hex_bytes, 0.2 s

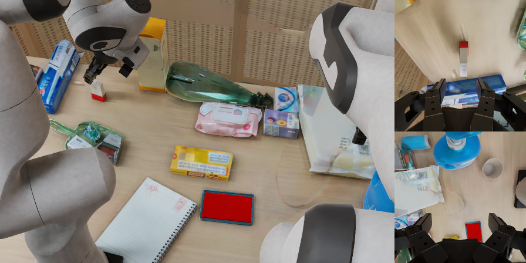R 312 732 592, -1 100 -3, -27 -3 -96, 85. L -275 939 935, -45 87 20, -40 1 -92, 46. Camera 1041, 0 79 62, 100 0 0

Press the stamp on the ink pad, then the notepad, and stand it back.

80080080080080080000375D8096D380080080074C
